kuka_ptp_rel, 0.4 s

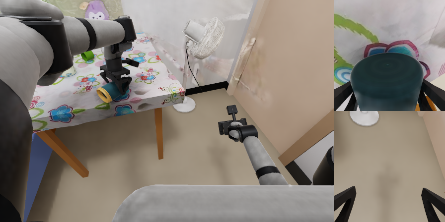R joints 6 15 0 -96 1 39 0, 580 -279 -236, 72 -12 -68, 3 -98 20, 89. L joints -79 23 -73 -53 17 71 -69, 561 267 21, -11 9 -99, -61 -79 0, 69. Torso joints 400. Base. Camera 64 61 402, 70 0 -72, 0 -100 0

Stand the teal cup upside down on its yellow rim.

R: GRIP(89.7)
L: PTP_REL {A1 -1.50, A2 1.47, A3 -0.01, A4 -0.83, A5 0.12, A6 -1.39, A7 -1.18}
L: GRIP(61.6)
